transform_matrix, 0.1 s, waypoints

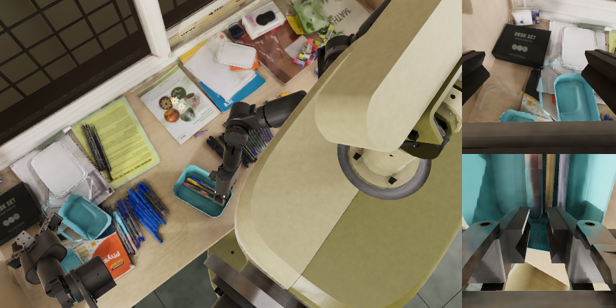R 277 2 40, -7 27 -96, 15 -95 -28, 16. L 586 402 253, 72 0 -69, -2 -100 -2, 78. Base. Camera 104 186 1287, 18 -24 -95, -79 -61 0
right matrix: 0.986 0.154 -0.070 0.277 0.167 -0.949 0.268 0.002 -0.025 -0.276 -0.961 0.040; gripper: 0.016
left matrix: 0.690 -0.016 0.723 0.586 -0.024 -1.000 0.001 0.402 0.723 -0.018 -0.691 0.253; gripper: 0.078
base: 0.000 0.000 0.000

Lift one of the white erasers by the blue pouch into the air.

right matrix: 0.985 0.155 -0.070 0.276 0.168 -0.949 0.268 0.002 -0.025 -0.276 -0.961 0.040; gripper: 0.019
left matrix: 0.691 -0.017 0.722 0.586 -0.025 -1.000 0.001 0.402 0.722 -0.019 -0.692 0.253
